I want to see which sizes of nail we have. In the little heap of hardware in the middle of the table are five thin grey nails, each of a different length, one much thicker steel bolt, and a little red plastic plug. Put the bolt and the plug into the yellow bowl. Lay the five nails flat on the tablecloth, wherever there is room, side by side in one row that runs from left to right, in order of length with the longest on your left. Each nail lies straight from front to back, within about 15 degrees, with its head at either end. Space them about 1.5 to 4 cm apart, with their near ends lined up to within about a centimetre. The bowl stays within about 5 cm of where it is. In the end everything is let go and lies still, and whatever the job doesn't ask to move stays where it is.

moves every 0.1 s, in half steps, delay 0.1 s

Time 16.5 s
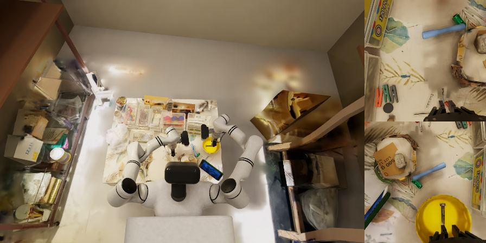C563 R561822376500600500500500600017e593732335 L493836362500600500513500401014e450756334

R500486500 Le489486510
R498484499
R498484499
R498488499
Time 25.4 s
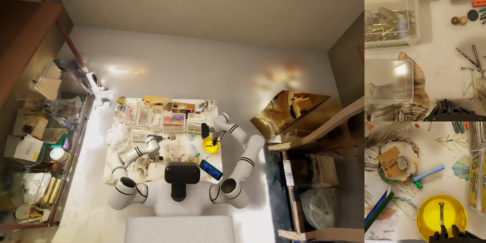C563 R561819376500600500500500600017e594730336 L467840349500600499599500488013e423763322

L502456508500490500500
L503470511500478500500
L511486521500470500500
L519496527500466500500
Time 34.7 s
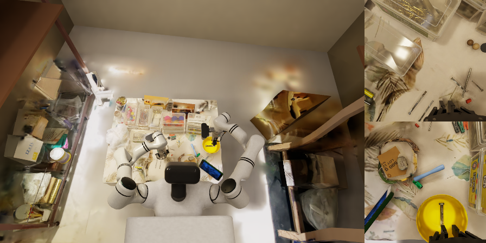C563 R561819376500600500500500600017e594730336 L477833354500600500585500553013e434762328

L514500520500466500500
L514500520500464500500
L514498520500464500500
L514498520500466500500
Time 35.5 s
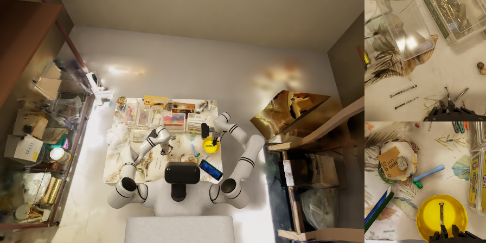C563 R561819376500600500500500600017e594730336 L482834362499600500550501587013e442761330

L507506509501482498500e499488509
L503508511500480500500
L504506509500484500500
L506504506500482500500
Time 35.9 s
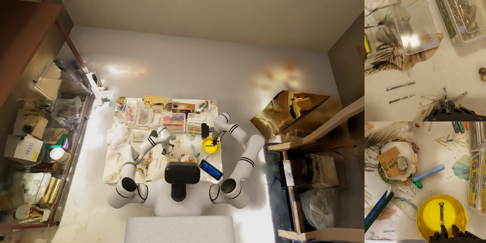C563 R561819376500600500500500600017e594730336 L483836363500600500538500593013e443760331

L506504506500478500500
L505502503500488500500
Le496492507
Le494492506
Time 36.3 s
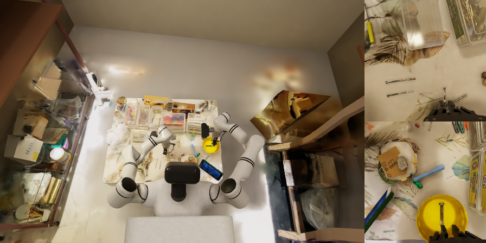C563 R561819376500600500500500600017e594730336 L483836363500600499529501596013e444760331

L498498503
hold
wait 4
L495508504
L489516507
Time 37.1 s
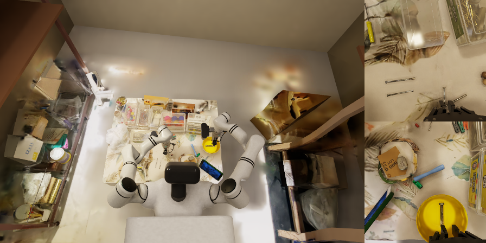C563 R561819376500600500500500600017e594730336 L483837364500600500529500596013e443759331

L484518507
L485518505
L491516504
L495514501e491494504
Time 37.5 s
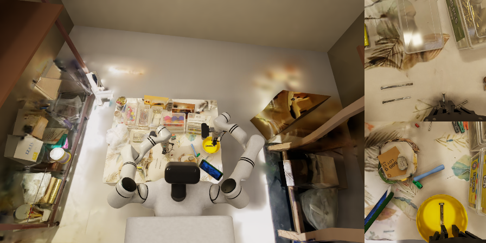C563 R561819376500600500500500600017e594730336 L481840366500600500529500596013e442760331

L498516499e492494505
L499514502
L500510500500502500495
L500508500500502500495
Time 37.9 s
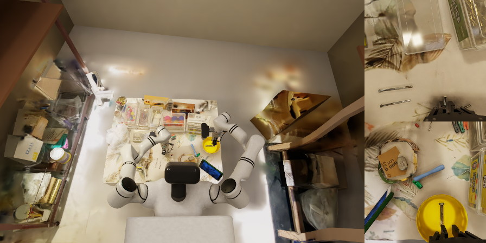C563 R561819376500600500500500600017e594730336 L481842366500600500529500596011e441759331

L498508499500500500494
L497506498500500500495
L498504499
hold
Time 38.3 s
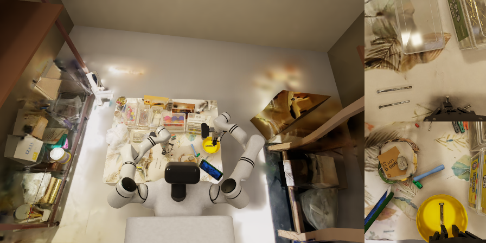C563 R561819376500600500500500600017e594730336 L481842366500600500529500596002e441759331

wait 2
L498494499
L498484499
L498470499e487480513
L500460500e488476516
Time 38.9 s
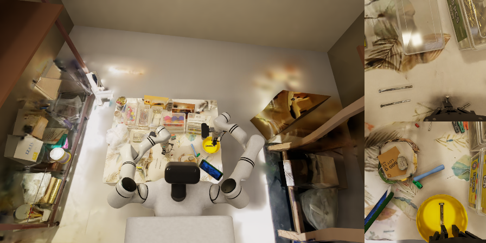C563 R561819376500600500500500600017e594730336 L481840365501600500529500596002e440758332

L496458502
L497462501
L498480499
L500494500
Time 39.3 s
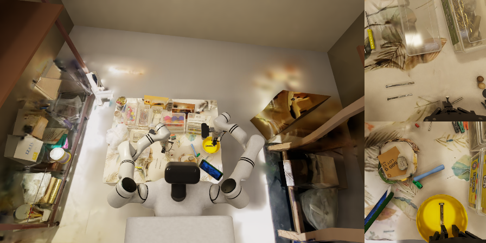C563 R561819376500600500500500600017e594730336 L481833366500600500529500596002e439755334

hold
hold
L498500496500510500500
L497498493500522500500
L497500486499532502500
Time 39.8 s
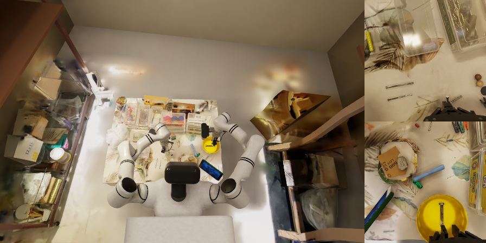C563 R561819376500600500500500600017e594730336 L481832365501600500537500593002e438755334

L497500482499536502500
L498500476500536500500
L495502474500536500500
L493502473499536502500
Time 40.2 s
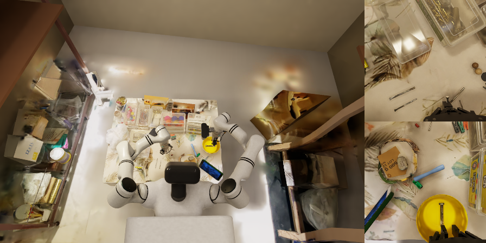C563 R561819376500600500500500600017e594730336 L481832361500600500561500579002e436754334

L493502473499536502500
L496502472500536500500
L493502473500536500500
L495500474500536500500
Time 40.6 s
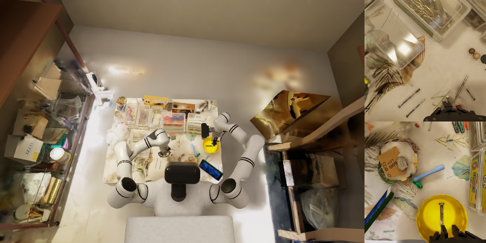C563 R561819376500600500500500600017e594730336 L480832355500600500581500559002e433755333

L495500474499536502500
L496502472497538501500
L496502472498538499500e492510490
L496500475500536500500e490512489
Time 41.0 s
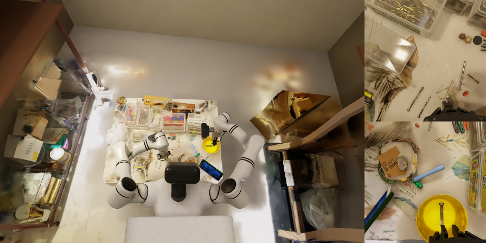C563 R561819376500600500500500600017e594730336 L479832350500600500594500534002e431755332

L496500472500534500500
L498504473500536500500
L495506474499538502500
L498516480500538500500
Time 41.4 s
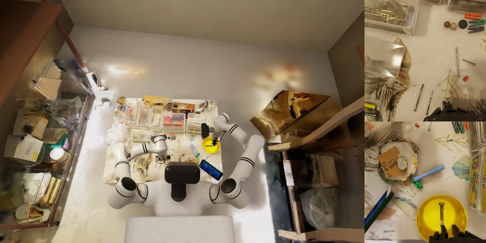C563 R561819376500600500500500600017e594730336 L479833345499600500600501507002e429756331

L499524486500534500500
L498518492500518500500
L499516497500506500500
L500518500500504500500
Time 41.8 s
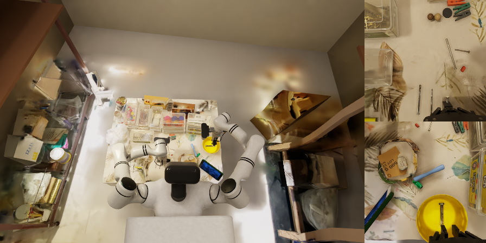C563 R561819376500600500500500600017e594730336 L478836343499600500600501491002e428756331

L501518498
L502516497500504500500
L500516496
L501510498
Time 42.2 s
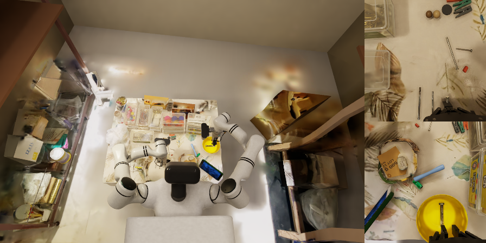C563 R561819376500600500500500600017e594730336 L478840343499600500599501488002e428757330

L501510498
L501514498
L501512498
L501506498
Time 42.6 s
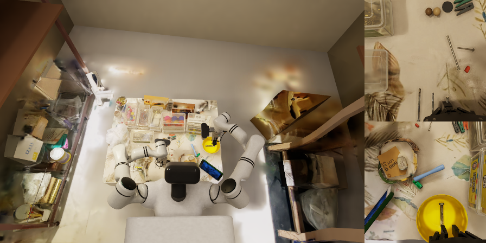C563 R561819376500600500500500600017e594730336 L478842343499600500599501488002e429758329

hold
hold
hold
L501498498498500499513
L501496498498500499513
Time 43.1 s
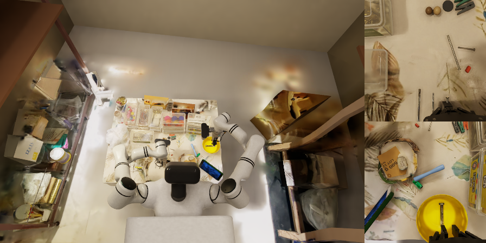C563 R561819376500600500500500600017e594730336 L479842343499600500599501488004e429758329

L500474500500500500509
L499452502
L503456514503494499500
L505470524500486500500
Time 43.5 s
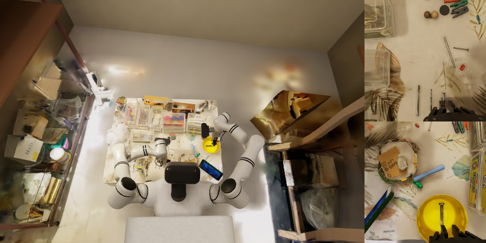C563 R561819376500600500500500600017e594730336 L479835343500600500600500490013e429756331

L514488543500480500500
L520500556502478501500
L522502541500484500500
L520502533501488498500
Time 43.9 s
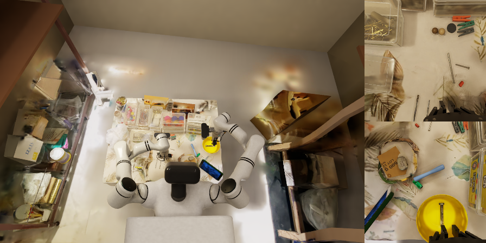C563 R561819376500600500500500600017e594730336 L482834352499600500600501504013e433754334

L517504531501490498500
L515504530500490500500
L513504524500492500500
L512502519501494498500
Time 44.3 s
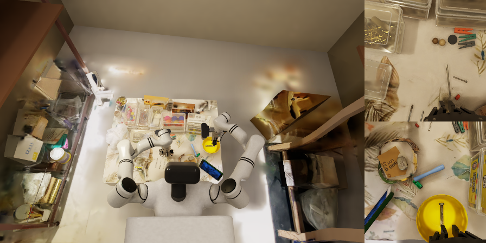C563 R561819376500600500500500600017e594730336 L484835358499600500599501512013e437753335

L510502515500496500500
L508502514500494500500
L511502513501492498500
L509502512500490500500
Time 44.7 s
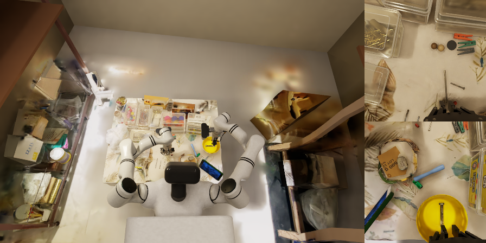C563 R561819376500600500500500600017e594730336 L485836361500600500599500516013e440752336

L509502512500490500500
L507500509
L502498504
hold
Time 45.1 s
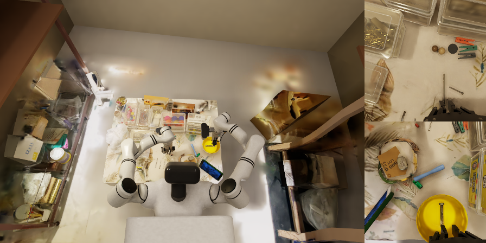C563 R561819376500600500500500600017e594730336 L486836362499600500598501521013e442752336

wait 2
L501506505
L501516510
L501518510
L502516508
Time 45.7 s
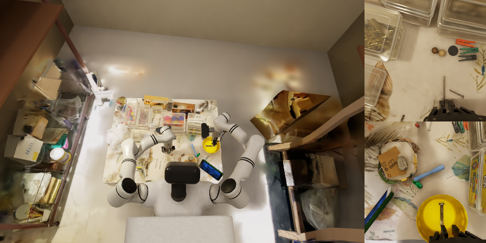C563 R561819376500600500500500600017e594730336 L486838364500600500598500521013e443752336

L501514505
L501514503
L500516500
L500516500
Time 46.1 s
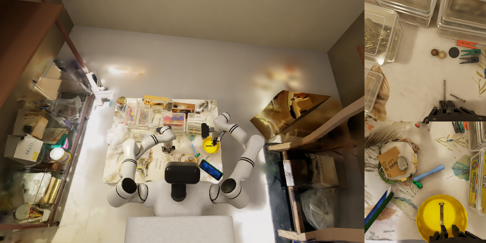C563 R561819376500600500500500600017e594730336 L486841365500600500598500521013e444753336

L499512497500500500495
L499508497500500500495
L501508498500500500495
L503508499499500497495
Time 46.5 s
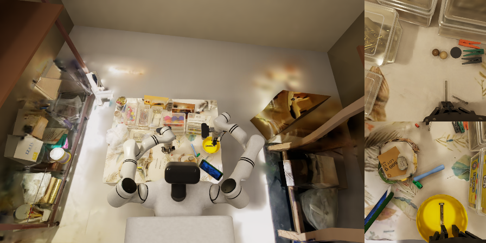C563 R561819376500600500500500600017e594730336 L486842365499600500598501521003e444753335

L504506498
L504504498e498494503
L504504498e500494504
L505504499
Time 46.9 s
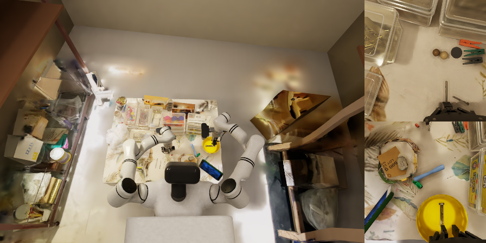C563 R561819376500600500500500600017e594730336 L486842365500600500598500521002e443753336

L505494499500500500504
L504484498
L501470498
L496460502
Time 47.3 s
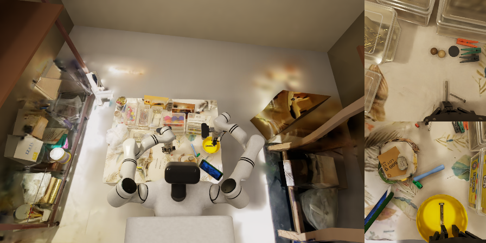C563 R561819376500600500500500600017e594730336 L487840365500600500598500521002e443752337

L498460503
L499462502
L500478500
L499494502
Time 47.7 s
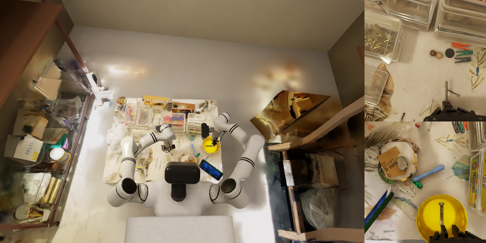C563 R561819376500600500500500600017e594730336 L487833365500600500598500521002e442749338

hold
hold
L491498492500506500500
L482498487500512500500
L459500471499514502500
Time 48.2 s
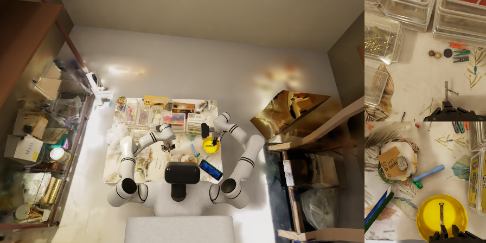C563 R561819376500600500500500600017e594730336 L486832364500600500599499516002e439749337

L445500460499516502500
L458502473499508502500
L460502474499506502500
L450500463500512500500
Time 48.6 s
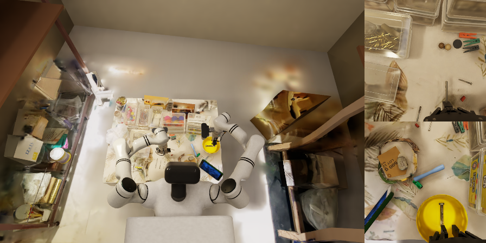C563 R561819376500600500500500600017e594730336 L478832357501600500600499507002e429750334

L442502461499510502500
L442504461499510502500
L443504459500512500500
L447504464499508502500
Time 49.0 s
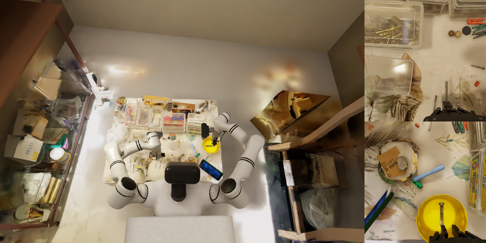C563 R561819376500600500500500600017e594730336 L467832349500600500600500498002e419751330

L458514473499510502500
L468520479500512500500e472514469
L472520481500510500500e476514470
L486512489
